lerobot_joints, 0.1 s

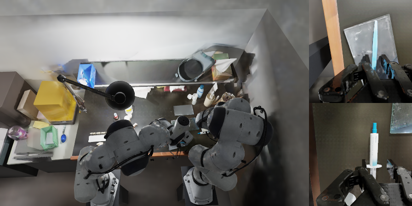R joints -47 -1 25 -166 0 164 61, 318 -435 52, 0 0 -100, 100 9 0, 44. L joints -87 30 22 -124 -22 149 42, 248 -193 24, 0 1 -100, 100 -4 0, 28. Camera -181 -16 1259, 53 -2 -85, -4 -100 0
{"right_j1.pos": -47.3, "right_j2.pos": -1.0, "right_j3.pos": 25.0, "right_j4.pos": -165.7, "right_j5.pos": -0.4, "right_j6.pos": 164.3, "right_j7.pos": 60.9, "right_grip.pos": 50, "left_j1.pos": -86.7, "left_j2.pos": 29.6, "left_j3.pos": 22.0, "left_j4.pos": -124.0, "left_j5.pos": -22.3, "left_j6.pos": 149.3, "left_j7.pos": 42.0, "left_grip.pos": 31}

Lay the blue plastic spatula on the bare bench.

{"right_j1.pos": -46.3, "right_j2.pos": -3.7, "right_j3.pos": 25.0, "right_j4.pos": -166.0, "right_j5.pos": 4.1, "right_j6.pos": 162.1, "right_j7.pos": 57.6, "right_grip.pos": 50, "left_j1.pos": -86.6, "left_j2.pos": 29.8, "left_j3.pos": 21.9, "left_j4.pos": -123.9, "left_j5.pos": -22.5, "left_j6.pos": 149.6, "left_j7.pos": 42.1, "left_grip.pos": 32}
